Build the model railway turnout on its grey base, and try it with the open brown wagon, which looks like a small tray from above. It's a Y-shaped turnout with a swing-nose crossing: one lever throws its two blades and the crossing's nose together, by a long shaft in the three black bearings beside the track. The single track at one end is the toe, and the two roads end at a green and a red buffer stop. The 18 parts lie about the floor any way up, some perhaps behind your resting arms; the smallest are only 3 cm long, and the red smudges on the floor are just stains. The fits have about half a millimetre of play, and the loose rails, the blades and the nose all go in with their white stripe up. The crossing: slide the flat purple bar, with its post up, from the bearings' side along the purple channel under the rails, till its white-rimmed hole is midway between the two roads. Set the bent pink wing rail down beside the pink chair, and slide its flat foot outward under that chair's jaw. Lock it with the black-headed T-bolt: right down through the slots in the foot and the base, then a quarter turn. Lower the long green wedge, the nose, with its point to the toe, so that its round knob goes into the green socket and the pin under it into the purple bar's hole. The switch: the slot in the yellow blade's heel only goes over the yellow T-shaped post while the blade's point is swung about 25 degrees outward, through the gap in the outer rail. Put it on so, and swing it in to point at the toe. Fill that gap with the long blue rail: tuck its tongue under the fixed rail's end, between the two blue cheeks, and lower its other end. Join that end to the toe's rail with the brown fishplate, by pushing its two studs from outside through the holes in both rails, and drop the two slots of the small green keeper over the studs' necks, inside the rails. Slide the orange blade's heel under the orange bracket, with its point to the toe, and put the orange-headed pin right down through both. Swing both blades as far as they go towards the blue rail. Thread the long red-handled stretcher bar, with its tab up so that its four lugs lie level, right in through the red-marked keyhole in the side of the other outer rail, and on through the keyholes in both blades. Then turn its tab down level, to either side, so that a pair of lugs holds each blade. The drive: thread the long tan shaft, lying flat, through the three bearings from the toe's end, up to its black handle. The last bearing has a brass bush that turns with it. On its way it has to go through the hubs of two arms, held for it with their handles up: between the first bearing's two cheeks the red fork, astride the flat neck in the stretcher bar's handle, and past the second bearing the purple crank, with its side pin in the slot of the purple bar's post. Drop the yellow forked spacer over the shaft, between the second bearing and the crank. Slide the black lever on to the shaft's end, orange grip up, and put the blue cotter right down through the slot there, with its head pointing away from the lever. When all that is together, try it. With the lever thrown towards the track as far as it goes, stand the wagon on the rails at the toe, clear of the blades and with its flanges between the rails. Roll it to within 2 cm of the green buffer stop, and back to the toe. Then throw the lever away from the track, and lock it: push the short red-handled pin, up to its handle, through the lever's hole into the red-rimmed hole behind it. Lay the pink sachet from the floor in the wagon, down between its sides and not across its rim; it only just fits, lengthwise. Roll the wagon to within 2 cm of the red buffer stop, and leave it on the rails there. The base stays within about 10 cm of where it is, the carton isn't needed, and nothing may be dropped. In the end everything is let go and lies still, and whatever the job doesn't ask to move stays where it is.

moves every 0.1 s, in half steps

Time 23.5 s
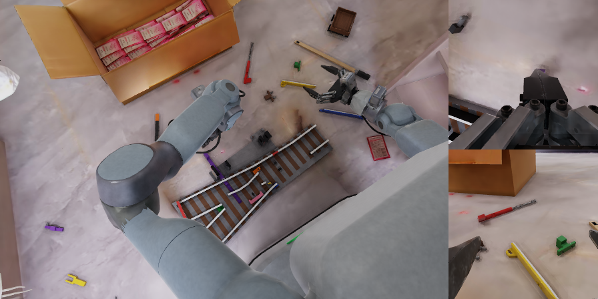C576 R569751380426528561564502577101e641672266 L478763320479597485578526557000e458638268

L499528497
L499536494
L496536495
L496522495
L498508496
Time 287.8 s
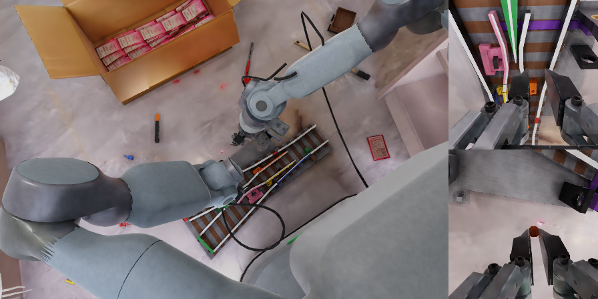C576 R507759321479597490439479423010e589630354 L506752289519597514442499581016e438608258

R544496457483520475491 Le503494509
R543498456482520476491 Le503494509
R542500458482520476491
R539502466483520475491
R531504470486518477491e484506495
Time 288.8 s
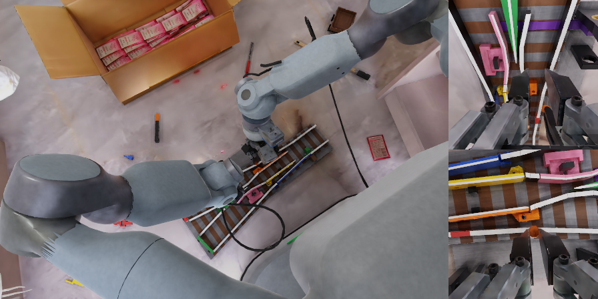C576 R523760306508594468415490449010e586634351 L506752289519597514442499581016e439608259

R508502495494508491491
R510502492492510487491
R510504492490510486491
R508506495493510488491
R507506497489514483491
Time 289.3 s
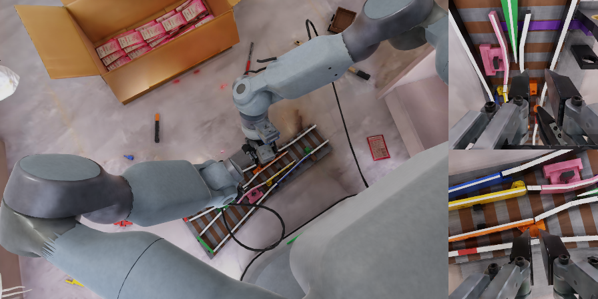C576 R526760303515590459410496457010e584636350 L506752289519597514442499581016e439608259

R507506493485518476491
R501508503493512486491
R500506507499506497491
hold
hold
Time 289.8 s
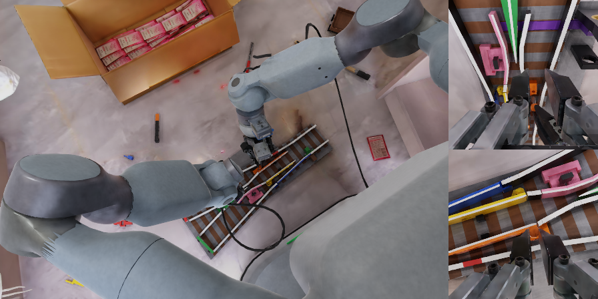C576 R526761303519586454407501464010e581638347 L506752289519597514442499581016e439608259

hold
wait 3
R498506499
R497510501
R499514502
R502514501
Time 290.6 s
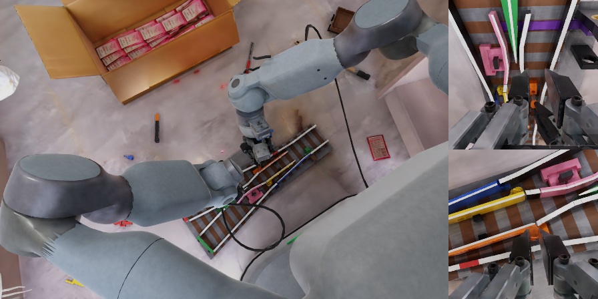C576 R526763303518586453407501464010e581639347 L506752289519597514442499581016e439608259

R503508499
hold
R499502502
hold
R500504500
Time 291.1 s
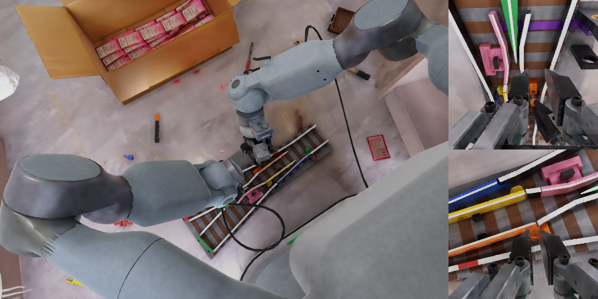C576 R526763303519586453407501464010e581640346 L506752289519597514442499581016e439608259

R500504500e503514492
R500504500e505514492
R500502500
R504504505
R505504503
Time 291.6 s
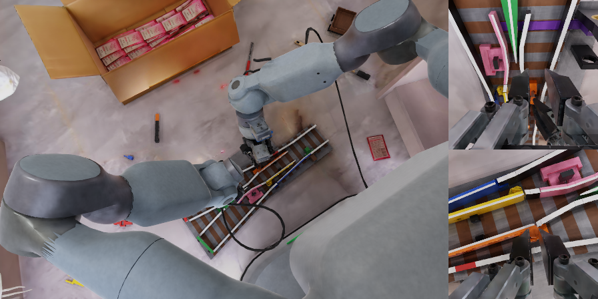C576 R526764302518586453407500464010e582642345 L506752289519597514442499581016e439608259

R505504503
R503504502
R502506504
R499506504
R499506504e501512491
R501506506e503512492
R502506504
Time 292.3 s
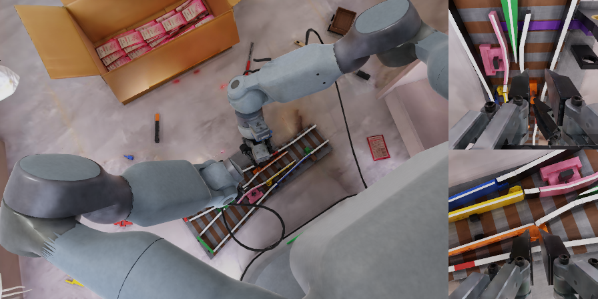C576 R526764302519586453407500464010e582643345 L506752289519597514442499581016e439608259

R502506504
R502506504
R502506504
R502506504
R502506504
R502506504
R502506504
R502506504
R502506504
R502506504
R502502504
R501500503498500499490
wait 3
